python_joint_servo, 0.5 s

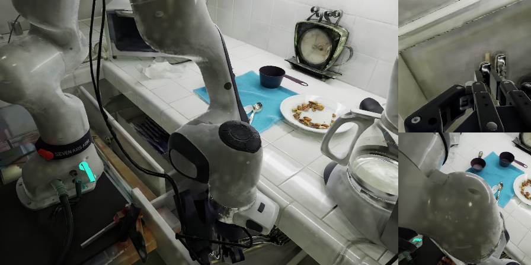R joints -55 24 -12 -142 16 164 -58, 153 -433 69, -1 1 -100, 40 92 0, 15. Camera -131 -672 691, 52 60 -60, 76 -65 1
arm.servo_j([-0.963, 0.413, -0.211, -2.476, 0.284, 2.866, -1.005])
arm.gripper.move(0.015)

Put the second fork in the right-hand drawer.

arm.servo_j([-1.020, 0.490, -0.158, -2.432, 0.316, 2.916, -1.063])
arm.gripper.move(0.030)
